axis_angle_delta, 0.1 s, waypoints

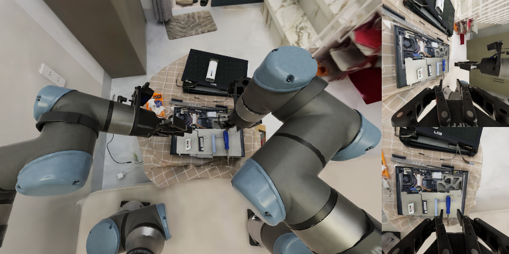R 390 -112 149, 0 0 -100, 7 -100 0, 40. L 349 60 214, 5 -77 -64, 5 -64 77, 42. Camera 228 23 628, 32 4 -95, 5 -100 -3

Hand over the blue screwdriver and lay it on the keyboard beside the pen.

right position: 0.0 0.0 0.7; rotation: 0.74 0.64 -0.23 0.3; gripper: 4.0
left position: 0.0 0.0 0.0; rotation: 0.93 -0.21 -0.31 0.5
